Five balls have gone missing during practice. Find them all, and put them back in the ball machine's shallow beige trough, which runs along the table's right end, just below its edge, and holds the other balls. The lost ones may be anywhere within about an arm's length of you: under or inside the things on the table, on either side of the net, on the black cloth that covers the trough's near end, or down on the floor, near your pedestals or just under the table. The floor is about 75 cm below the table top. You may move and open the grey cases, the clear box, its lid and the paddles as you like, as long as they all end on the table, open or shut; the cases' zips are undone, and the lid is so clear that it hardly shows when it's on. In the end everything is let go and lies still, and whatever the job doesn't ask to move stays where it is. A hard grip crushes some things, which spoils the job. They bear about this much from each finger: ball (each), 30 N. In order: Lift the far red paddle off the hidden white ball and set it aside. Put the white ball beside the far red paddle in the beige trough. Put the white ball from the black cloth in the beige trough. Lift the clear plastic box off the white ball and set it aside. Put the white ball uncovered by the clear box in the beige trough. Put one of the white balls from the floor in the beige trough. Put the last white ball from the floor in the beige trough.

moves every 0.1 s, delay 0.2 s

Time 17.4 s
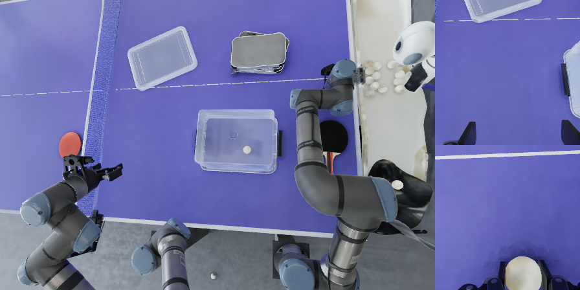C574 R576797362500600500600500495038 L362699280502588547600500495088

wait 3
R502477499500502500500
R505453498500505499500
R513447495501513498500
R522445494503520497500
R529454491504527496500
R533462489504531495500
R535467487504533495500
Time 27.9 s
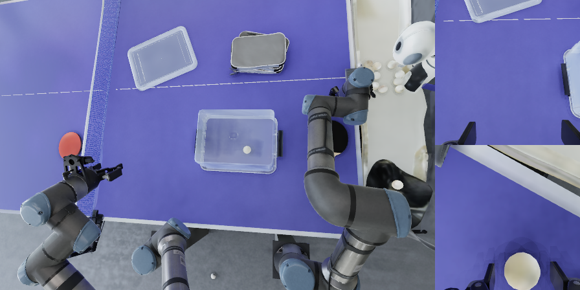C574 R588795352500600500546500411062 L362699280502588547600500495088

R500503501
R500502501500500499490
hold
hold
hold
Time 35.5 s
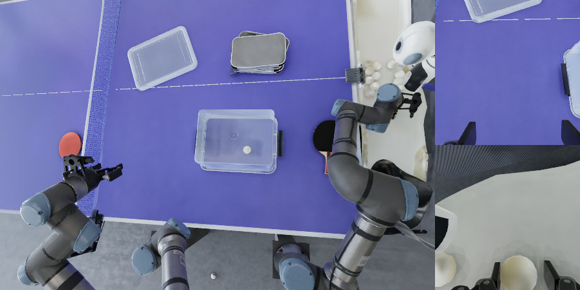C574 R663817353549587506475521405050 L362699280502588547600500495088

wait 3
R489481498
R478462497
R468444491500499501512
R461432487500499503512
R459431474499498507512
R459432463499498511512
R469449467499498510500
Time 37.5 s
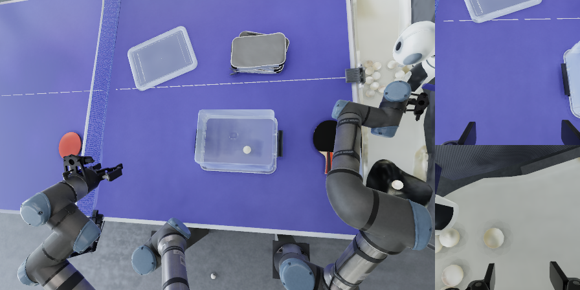C574 R648791343540592506474517405062 L362699280502588547600500495088

R504497483498501502500
R510487438494506508500
R512474375490512518500
R511475383491511517500
R501466337489517524500
R496474373491513518500
R482469342490518523500
R482477380493514518500
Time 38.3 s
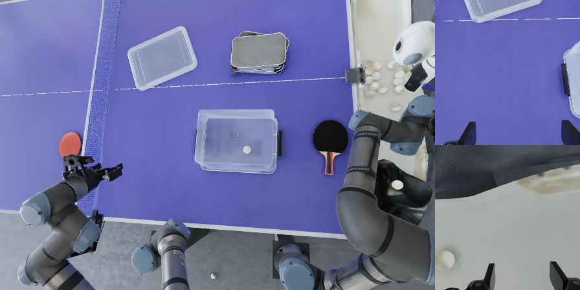C574 R651785313526596495463505407062 L362699280502588547600500495088

R470475367493516520500
R475481403495512515500
R474484415496511514500
R481489443497507509500
R487493464498505506500
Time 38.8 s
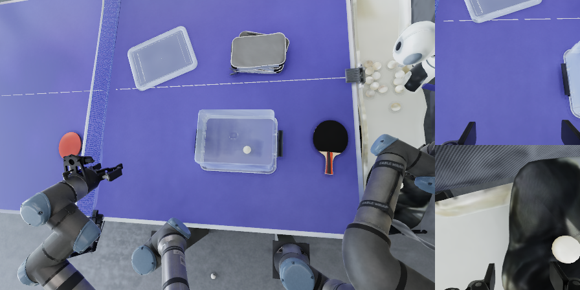C574 R645777274505599485450489414062 L362699280502588547600500495088

R493497480499502503500
R496499490
R498500496
R499500498
hold
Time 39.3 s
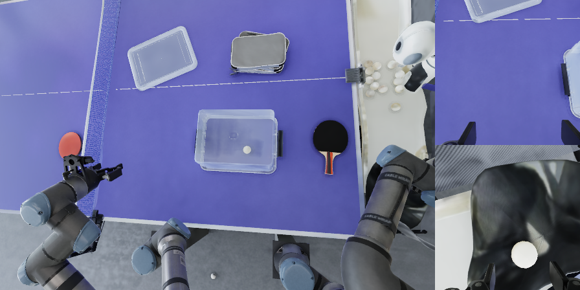C574 R641775263498599483446484417062 L362699280502588547600500495088

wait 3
R499506500
R497511498
R496517497
R495521496
R494523496
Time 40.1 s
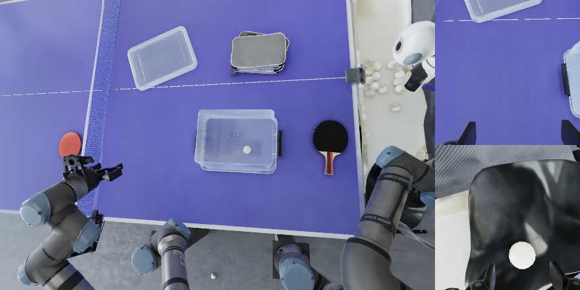C574 R641776262498599483447484417062 L362699280502588547600500495088

R495522496
R496523497
R497524497
R497525497
R498525497
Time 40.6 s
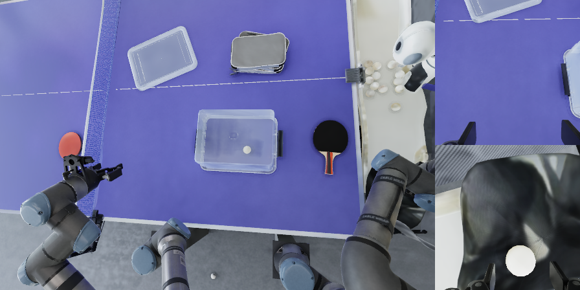C574 R639782261498599483447484417062 L362699280502588547600500495088

R498524497
R499520497
R499516498
R500511498500500500476
R500508499500501500476
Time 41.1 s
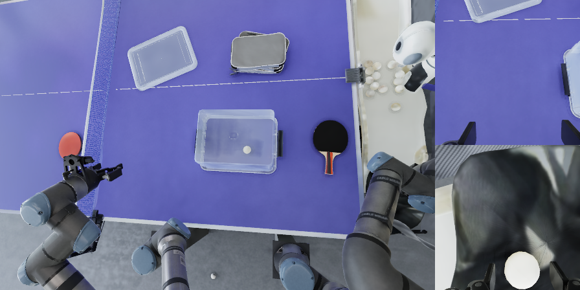C574 R639789260498599483447484417062 L362699280502588547600500495088

R500505499500501500476
R500503500
R500502500500500500490
R500502500
hold
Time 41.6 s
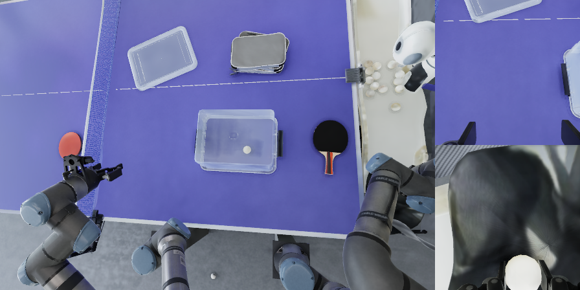C574 R639791259498599483446485417038 L362699280502588547600500495088

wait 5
R500480505
R499460510
R493447524500496499500
R486440537500493498500
R478442547501489496500
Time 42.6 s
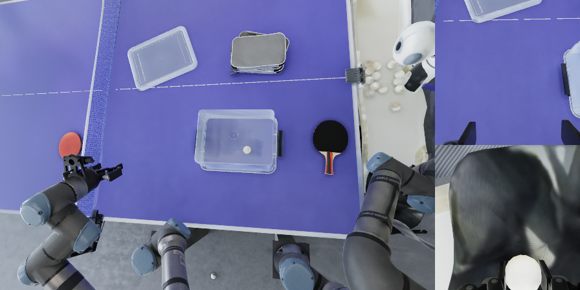C574 R638788260497598483447484417038 L362699280502588547600500495088

R472445554501487495500
R467447558501485495500
R464449559501485495500
R471461545501488496500
R479472531501492497500
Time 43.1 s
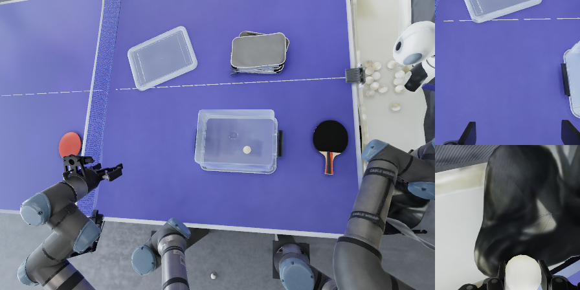C574 R632772273503599483456486412038 L362699280502588547600500495088

R488483518501495498500
R494490509
R497494505
R498496503
R499497502
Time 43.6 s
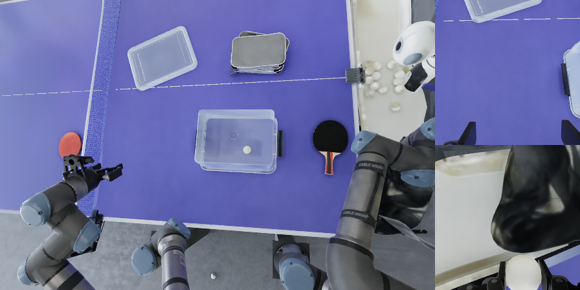C574 R626764282507598484463488408038 L362699280502588547600500495088

R500498501
hold
hold
hold
hold
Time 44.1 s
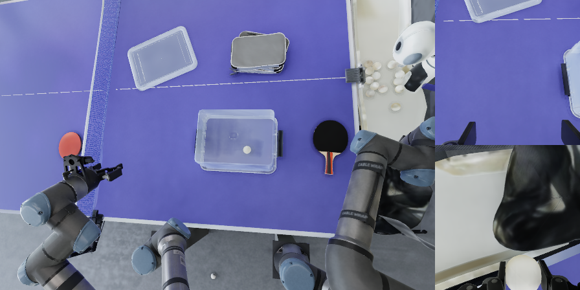C574 R626763283507599485463488408038 L362699280502588547600500495088

hold
R503504510501500500500
R510514538504500500500
R519530577509498500500
R527549618513497499500
R523544604512497499500
R525559625514496499500
R517547593511497499500
R518561609513496499500
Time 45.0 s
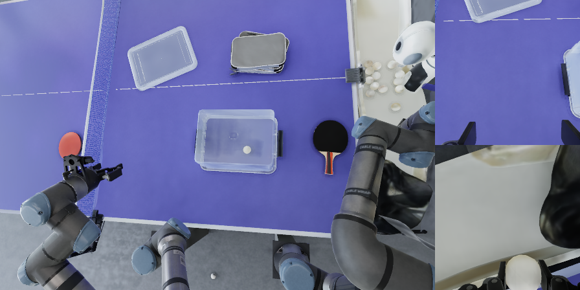C574 R632772306508599494465497406038 L362699280502588547600500495088

R516572615515496499500
R512560593512496499500
R509562588512496500500
R505551568509497500500
R503537547506498500500
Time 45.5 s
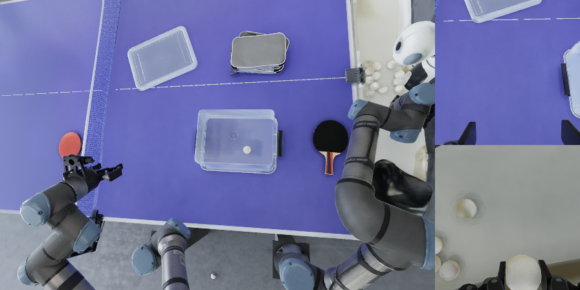C574 R638789337509599508468510406038 L362699280502588547600500495088

R501525530504499500500
R500515516
R499508508
R498505504
R498504503
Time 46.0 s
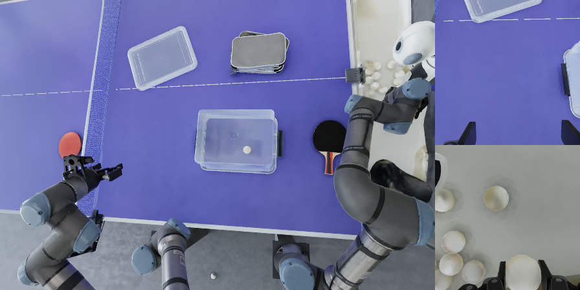C574 R639799351509599514470516406038 L362699280502588547600500495088

R498503502
R499502501
hold
hold
hold
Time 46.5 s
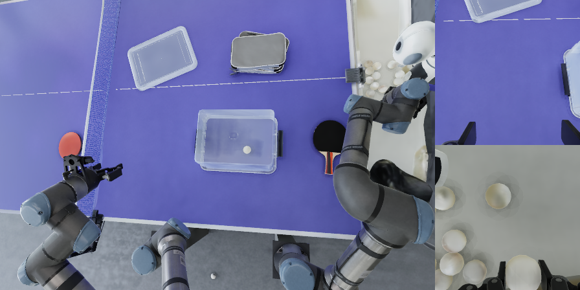C574 R639800352509598515470517406038 L362699280502588547600500495088

hold
R501505500
R501511501
R502517502
R502521503
R503523503
R503523503
R503523503
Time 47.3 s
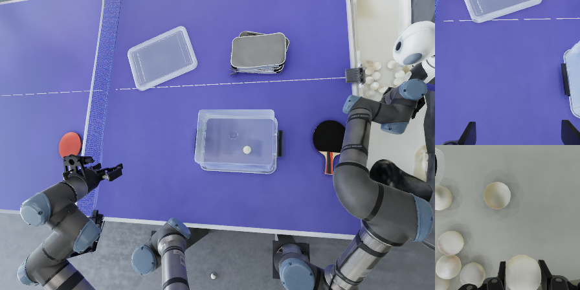C574 R639804352509599514470517406038 L362699280502588547600500495088

R503523503
R503524503
R504524503
R504524503
R504523503
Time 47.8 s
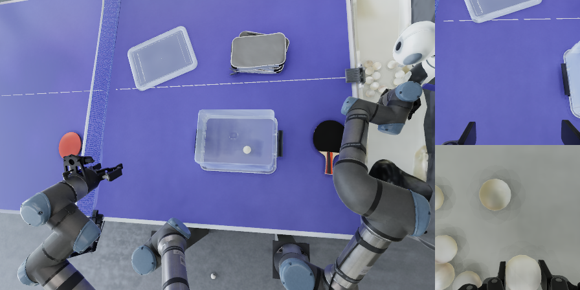C574 R640811354509599514470517406038 L362699280502588547600500495088

R503518502500500500512
R502512501500500500512
R502507500500500500512
R502503500500500500512
R502501500
